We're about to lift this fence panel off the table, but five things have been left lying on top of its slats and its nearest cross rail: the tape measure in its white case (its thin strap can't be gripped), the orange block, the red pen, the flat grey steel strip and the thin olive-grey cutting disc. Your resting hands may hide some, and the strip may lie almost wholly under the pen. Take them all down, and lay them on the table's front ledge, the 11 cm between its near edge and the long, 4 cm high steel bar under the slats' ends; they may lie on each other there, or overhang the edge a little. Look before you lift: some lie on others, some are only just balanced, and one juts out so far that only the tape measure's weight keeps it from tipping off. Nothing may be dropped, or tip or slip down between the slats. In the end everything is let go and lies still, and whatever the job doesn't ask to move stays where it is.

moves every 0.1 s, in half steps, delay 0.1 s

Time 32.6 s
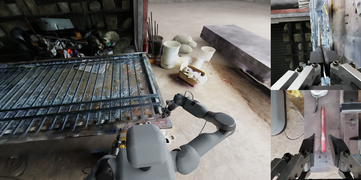C546 R559760399466594496491501600024e628663328 L449768374506507600499600493002e386729237

L488540500e538524472
L499538506e550536473
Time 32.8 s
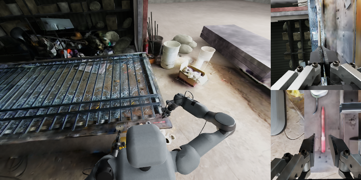C546 R559760399466594496491501600024e628663328 L447773373506507600499600493002e389730234

L493536505
L495526507
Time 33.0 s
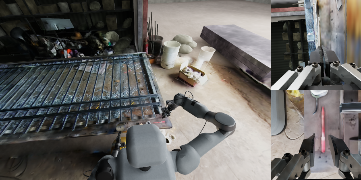C546 R559760399466594496491501600024e628663328 L446778373505507600499600493002e393733232

L500518510
L500518508e533524488
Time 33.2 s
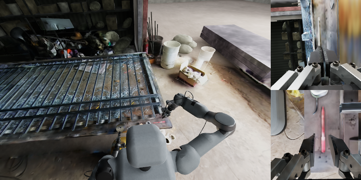C546 R559760399466594496491501600024e628663328 L446782373505507600499600493002e395735231

L502504509e532518484
L495502507
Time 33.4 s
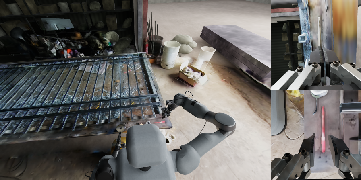C546 R559760399466594496491501600024e628663328 L447784373506507600499600493002e397737231

L497502507
L498504510
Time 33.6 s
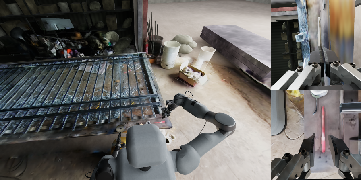C546 R559760399466594496491501600024e628663328 L446786373505507600499600493002e399738230

L500498512
L502498511e521514496
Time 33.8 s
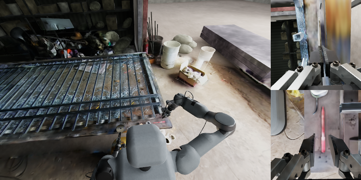C546 R559760399466594496491501600024e628663328 L446787374505507600498600493002e400738230

L502502511e523516494
L497502507
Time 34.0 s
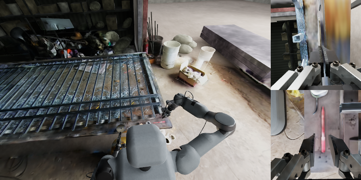C546 R559760399466594496491501600024e628663328 L446787374505507600499600494002e401739230

L497500507500498500535
L497498506500498500535
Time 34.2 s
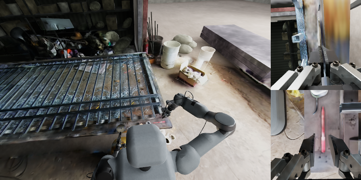C546 R559760399466594496491501600024e628663328 L446788374505507600499600493005e403740229

L501488506502500498526
L501486506504500499509
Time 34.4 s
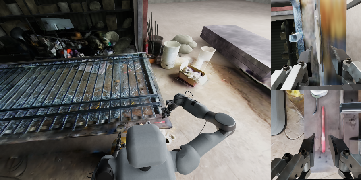C546 R559760399466594496491501600024e628663328 L446789374505508600499600492031e403740229

L501486506
L501490506
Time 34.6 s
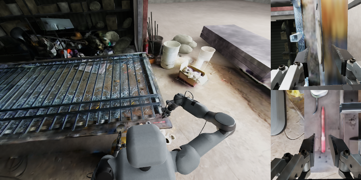C546 R559760399466594496491501600024e628663328 L446789375505507600499600493035e403740229

L499494504
L500496502
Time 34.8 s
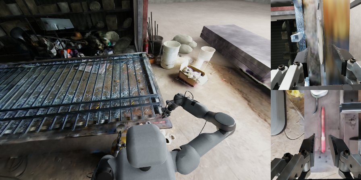C546 R559760399466594496491501600024e628663328 L446788375505506600499600494035e403741229

hold
hold
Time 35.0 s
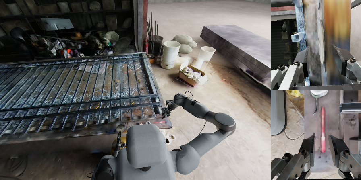C546 R559760399466594496491501600024e628663328 L446788375505506600499600494035e403741229

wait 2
L501500486
L499500471
L498494455
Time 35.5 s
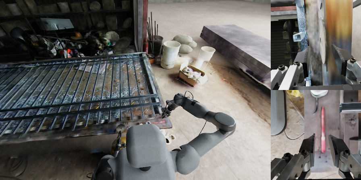C546 R559760399466594496491501600024e628663328 L446787374505505600499600495035e403740229

L497484451
L500488467
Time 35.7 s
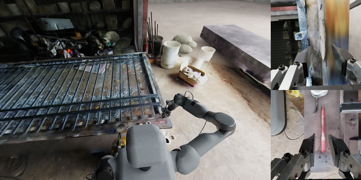C546 R559760399466594496491501600024e628663328 L446786369505505600499600495035e402737226

L500470480
L497446483
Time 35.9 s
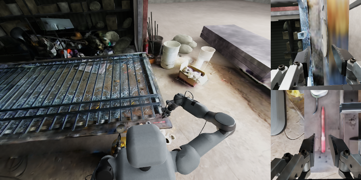C546 R559760399466594496491501600024e628663328 L446784367505506600499600494035e401734224

L501448486e495464475
L502462488e505476474
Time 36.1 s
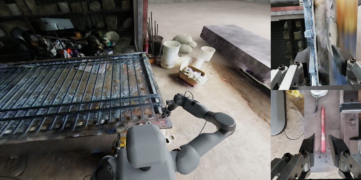C546 R559760399466594496491501600024e628663328 L445779365505505600499600495035e399730222

L500482492
L499496496
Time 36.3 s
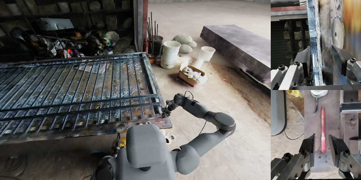C546 R559760399466594496491501600024e628663328 L445775365505505600499600495035e400729221

L500504498
L500504498
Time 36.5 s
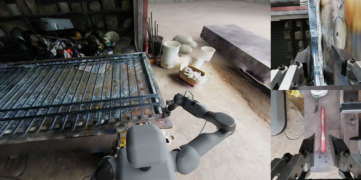C546 R559760399466594496491501600024e628663328 L445775365505505600499600495035e400728220

L500504498
L500504498
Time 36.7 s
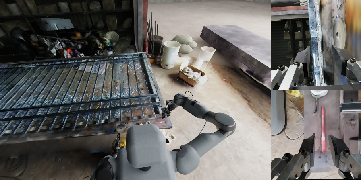C546 R559760399466594496491501600024e628663328 L445775365505505600499600495035e400728220

L500504498
hold
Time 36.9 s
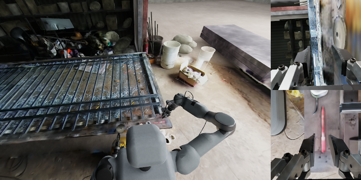C546 R559760399466594496491501600024e628663328 L445775364505505600499600495035e400728220

hold
hold
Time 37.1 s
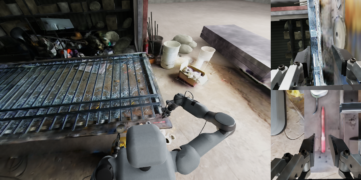C546 R559760399466594496491501600024e628663328 L445775364505506600499600495035e400728220

hold
hold
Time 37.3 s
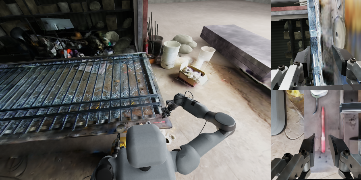C546 R559760399466594496491501600024e628663328 L445775364505506600499600494035e400728220

hold
hold
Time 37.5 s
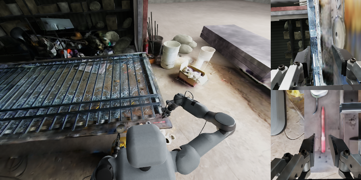C546 R559760399466594496491501600024e628663328 L445775364505506600499600494035e400728220

done
